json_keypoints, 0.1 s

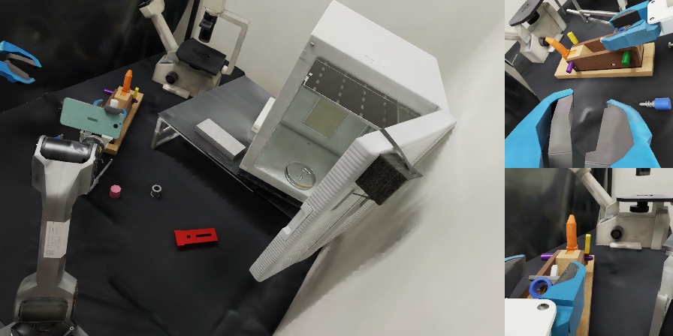R 502 95 122, 88 48 -4, 48 -88 -1, 55. L 365 252 200, 78 -40 -47, -61 -63 -48, 30. Camera -174 -509 867, 74 13 -66, 47 -80 37
{"right": {"points": [397.1, 37.3, 127.1, 484.6, 127.5, 122.0, 520.3, 61.7, 121.5]}, "left": {"points": [271.0, 300.2, 257.1, 349.8, 236.3, 188.4, 380.1, 267.6, 211.9]}}

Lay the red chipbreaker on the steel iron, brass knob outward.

{"right": {"points": [395.6, 37.1, 123.0, 482.1, 128.1, 114.8, 518.7, 61.8, 114.3]}, "left": {"points": [271.0, 300.2, 257.0, 349.7, 236.1, 188.4, 380.2, 267.6, 212.0]}}
